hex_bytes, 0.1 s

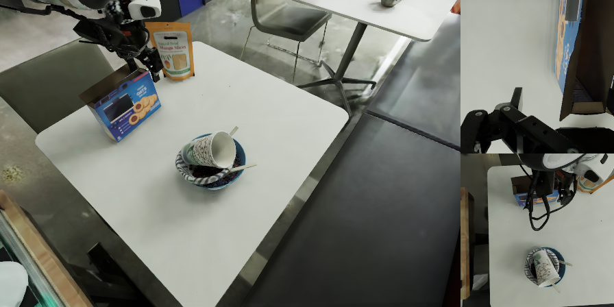R -256 421 569, -2 100 -1, -85 -1 53, 89. Camera 568, 0 83 56, 100 1 0

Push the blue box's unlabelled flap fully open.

80182D8057F67FD805007
